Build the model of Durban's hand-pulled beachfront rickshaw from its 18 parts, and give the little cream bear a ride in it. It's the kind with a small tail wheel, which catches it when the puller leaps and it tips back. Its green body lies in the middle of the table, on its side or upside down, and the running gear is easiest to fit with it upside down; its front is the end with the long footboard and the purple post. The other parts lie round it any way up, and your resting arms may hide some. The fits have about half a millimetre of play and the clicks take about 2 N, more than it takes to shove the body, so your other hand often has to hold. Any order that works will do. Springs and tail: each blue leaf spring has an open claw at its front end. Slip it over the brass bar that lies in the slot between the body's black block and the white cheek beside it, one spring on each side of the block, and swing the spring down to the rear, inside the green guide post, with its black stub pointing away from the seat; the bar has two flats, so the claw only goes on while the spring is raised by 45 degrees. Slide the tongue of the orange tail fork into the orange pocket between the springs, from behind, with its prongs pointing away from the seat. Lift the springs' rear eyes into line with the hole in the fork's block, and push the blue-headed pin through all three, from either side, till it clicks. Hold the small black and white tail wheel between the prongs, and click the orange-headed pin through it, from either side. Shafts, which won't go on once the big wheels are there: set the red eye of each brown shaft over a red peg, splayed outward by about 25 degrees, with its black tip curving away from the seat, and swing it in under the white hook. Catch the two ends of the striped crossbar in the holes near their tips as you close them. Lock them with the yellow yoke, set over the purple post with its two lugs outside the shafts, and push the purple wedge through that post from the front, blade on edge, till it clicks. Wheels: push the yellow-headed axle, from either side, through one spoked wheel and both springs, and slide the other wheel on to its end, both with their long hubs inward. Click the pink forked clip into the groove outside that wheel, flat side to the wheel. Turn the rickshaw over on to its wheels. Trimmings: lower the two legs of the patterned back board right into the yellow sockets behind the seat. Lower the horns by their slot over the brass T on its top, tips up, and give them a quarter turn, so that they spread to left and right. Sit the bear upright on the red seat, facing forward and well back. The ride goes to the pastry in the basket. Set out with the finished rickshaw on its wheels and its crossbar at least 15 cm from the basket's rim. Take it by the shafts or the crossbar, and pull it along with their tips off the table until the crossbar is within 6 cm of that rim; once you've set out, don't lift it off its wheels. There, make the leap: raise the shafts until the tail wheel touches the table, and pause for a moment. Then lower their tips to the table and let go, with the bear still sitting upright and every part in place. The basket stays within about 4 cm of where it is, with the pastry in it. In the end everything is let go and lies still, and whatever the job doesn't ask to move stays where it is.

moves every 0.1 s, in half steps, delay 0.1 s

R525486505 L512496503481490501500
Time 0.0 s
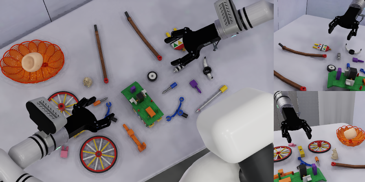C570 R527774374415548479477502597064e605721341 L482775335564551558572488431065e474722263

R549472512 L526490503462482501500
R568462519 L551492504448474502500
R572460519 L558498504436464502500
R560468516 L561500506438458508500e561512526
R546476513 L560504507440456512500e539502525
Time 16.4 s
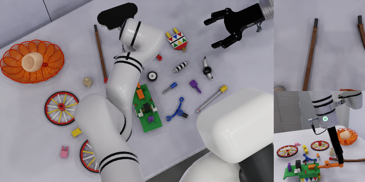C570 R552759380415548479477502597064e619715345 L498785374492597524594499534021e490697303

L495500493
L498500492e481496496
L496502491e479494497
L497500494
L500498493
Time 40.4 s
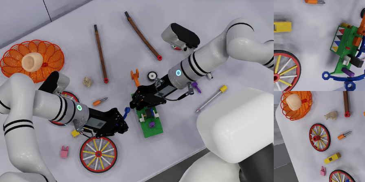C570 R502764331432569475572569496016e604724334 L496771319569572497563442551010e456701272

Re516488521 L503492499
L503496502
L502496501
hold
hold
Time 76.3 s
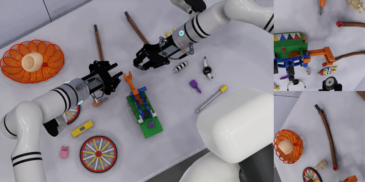C570 R506773364432572484573565481029e606714349 L491761356556559558447472580019e459711257

R477500489427562478490
R475506490429560479490
R478512490438552480490
R481512489447546481490
R484514491460532486490
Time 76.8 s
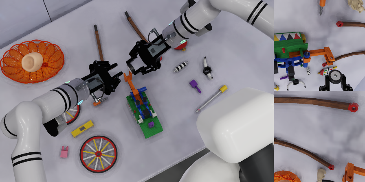C570 R501774363435572475551518416029e596713350 L491761356556559558447472580019e459711257

R488516493471524490490
R493508496485512494490
R496500500
hold
hold
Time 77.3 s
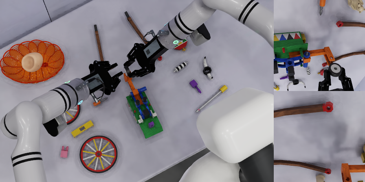C570 R499777362436571472539500408029e592712351 L491761356556559558447472580019e459711257

hold
R501500498499500502490
R501500498498498503490
R503504499
R501506498
R498504499
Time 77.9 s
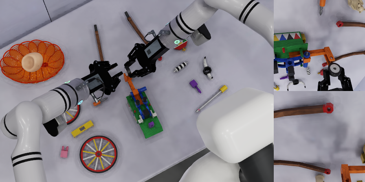C570 R499777362435570471540499408029e592712351 L491761356556559558447472580019e459711257

R497506498
R496504500
R498506499
R498510499
R498514499
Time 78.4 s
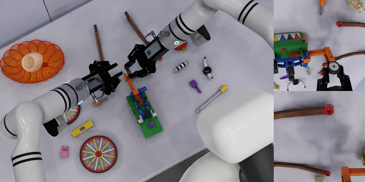C570 R499779362435570471540499408029e591712351 L491761356556559558447472580019e459711257

R498508499
R497506498
R497510498
R498510499e504496505
R497508501e503496506
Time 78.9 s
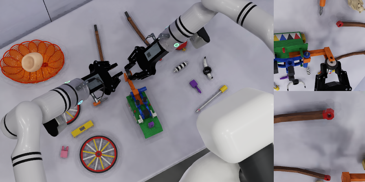C570 R499782361435570471540499408029e590712350 L491761356556559558447472580019e459711257

R500510504
R501510503
R498504499
hold
hold
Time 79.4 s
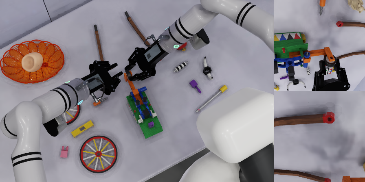C570 R499783361435570471540499408029e590712351 L491761356556559558447472580019e458711257

hold
L493508496508514518500
L488516493517530535500
L482526487524548553500
L477534484530560564500
L472536484529566565500
L474534485526568563500
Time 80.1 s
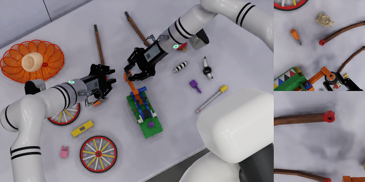C570 R499783361435570471540499408029e590712351 L487767354550570550498442582019e457708260

L474534485525572561507
L474534485523576560507
L472534484519576555505
L473532487518578552500
L471532486515582550500
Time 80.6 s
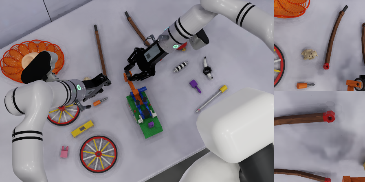C570 R499783361435570471540499408029e590712351 L482774350540583538570445546025e455703266

L474534485511584548500
L473532487510586543500e512490539
L476532486509588540500e516494537
L480532486504588537495
L479534485502590536495
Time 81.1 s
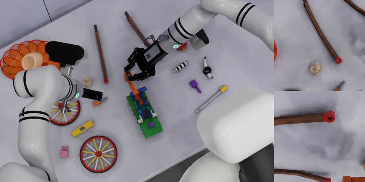C570 R499783361435570471540499408029e590712351 L474784346525595521592484464025e457699275

L481528489500580528500
L484524491499568522500
L490518494498550515500
L493514496497538510500
L497508498497520505500
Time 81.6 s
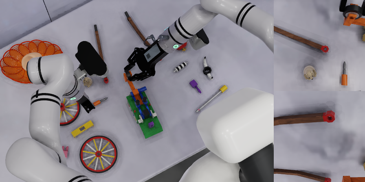C570 R499783361435570471540499408029e590712351 L470790343513599509555500416021e461697284

hold
hold
hold
hold
L515526506
L530552515
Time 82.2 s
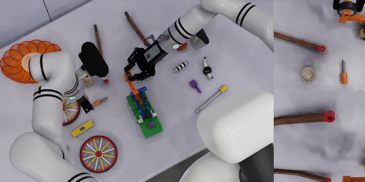C570 R499783361435570471540499408029e590712351 L470792343512599507550500413021e463697286

L530548515
L517532510
L504516505
L502506504
L501500505
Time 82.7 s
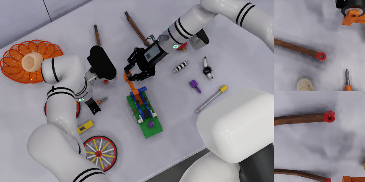C570 R499783361435570471540499408029e590712351 L474800345512599507550499413021e469700290

hold
hold
hold
L502500501502498501479
L502500501502498501479
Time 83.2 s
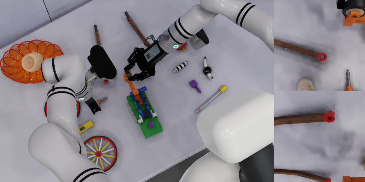C570 R499783361435570471540499408029e590712351 L474800345512599507550500413016e469700290

L497502498500500500489
L494502499500500500491
L498502499500498500491
L501502498500500500491
hold
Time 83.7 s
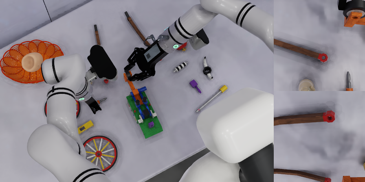C570 R499783361435570471540499408029e590712351 L474800345512599508550500414010e469700289

L501494498
L501486498
L498470499
L497458498
L513458514512504500491
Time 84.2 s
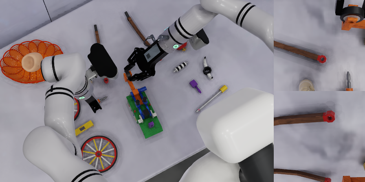C570 R499783361435570471540499408029e590712351 L474796345513599508550500413010e466699288

L530462531523510500491
L541462537531514499491
L538460538532514500491
L530468531525510501491
L521476524518506501491
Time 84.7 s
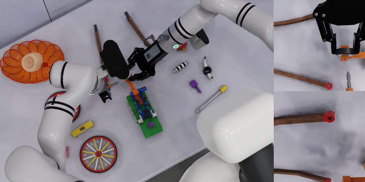C570 R499783361435570471540499408029e590712351 L483786354515595528542519411010e460700280

L512488511509504501491
L503496502
hold
hold
hold
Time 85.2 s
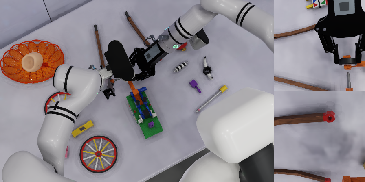C570 R499783361435570471540499408029e590712351 L485784356515593533540525412010e459700278

hold
R500500500499500502507 L504500500500500500507
L508500502
L510500503
L513498505
L515498506
L515500506
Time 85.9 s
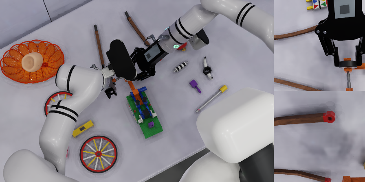C570 R499783361434570471540499408029e590712351 L487784357515593533540525412011e459700278

L515500506
R500500500 L513500505
R498500499 L513500505
L513502505
L513500505
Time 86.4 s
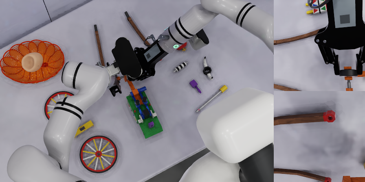C570 R499783361434569471540499408029e590712351 L490784358515593533540525412011e461701280

L515500506
L515500506
R498500499 L513500505
Re500492507 L510500503
Re500492507 L510500503
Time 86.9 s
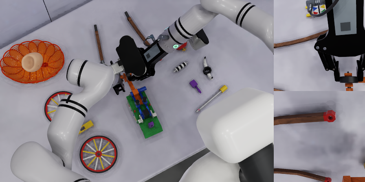C570 R498783361434570471540499408029e590712351 L492784359515593533540525412011e462701282

L508500502
L506500501
L506500501
L504500500
L506500501
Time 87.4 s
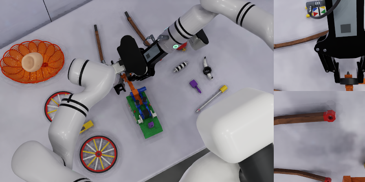C570 R498783361434570471540499408029e590711351 L492784359514593533540525412011e462701282

L504500500
L504500500
L504500500
L504500500
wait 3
R498500499499498502514 L502498501500500500514
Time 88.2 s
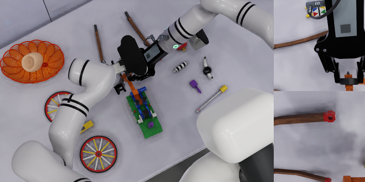C570 R498783361434570471540499408029e590711352 L492784359514593533540525412011e462701282

R498500499499498502510 L502498501500500500510
R507494504500500500505 L497490498500500500506
R517488507 L488482493
R529480517 L484466488
R536476521 L481458485
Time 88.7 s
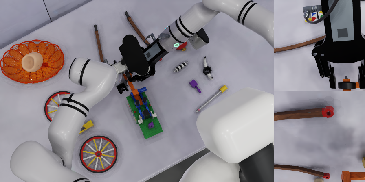C570 R499780361434568470540499409039e592711352 L494781358516593533539524411020e461700281

R539478497500496496500 L457460475500484500500
R536482470497492494500 L436466467501472498500
R543480442492488493500 L405474452503444495500
R551474432493486492500 L393478445507420488500
R549476436493486492500 L410504452509412484505
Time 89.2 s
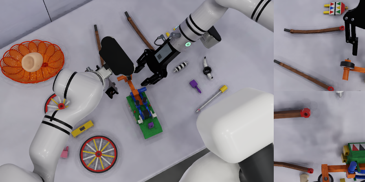C570 R507773353438569463546493411039e600711353 L483771351511591539566523428020e455700271

R542480448495490493500 L436526467511408481505
R531486462496492495500 L486558492516412477500
R524492475498492496500 L516582512520416474500
R515498490 L545584522517436478500
R507500500 L548574525514454483500
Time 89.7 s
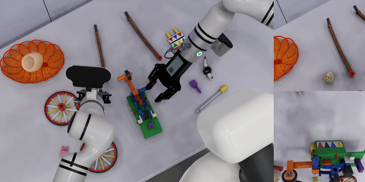C570 R515769341445570455552487416039e605712352 L476783349493585553600509499024e464716255

R504502505 L542552524509472489500e552532509
R503502506 L529540517504480493500e523512516
R503504506 L506516513504492500500
R502502504 L498504503
L490502497
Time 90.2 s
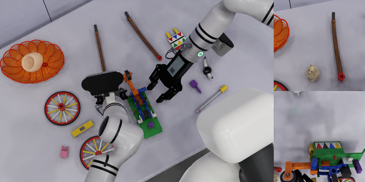C570 R516769341445570455552487416039e606711352 L485793354489582556598499520024e476725256

L492502498
L492500498
L492500498
L492500498
L494502499
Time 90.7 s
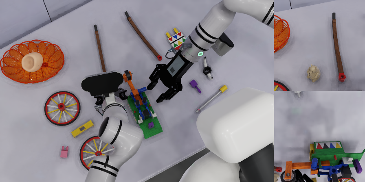C570 R516769341445571455552487416039e606711352 L484793353489582557598500520024e476725256

L497500498
hold
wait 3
L496506511
L493512524
L494512534e483482541
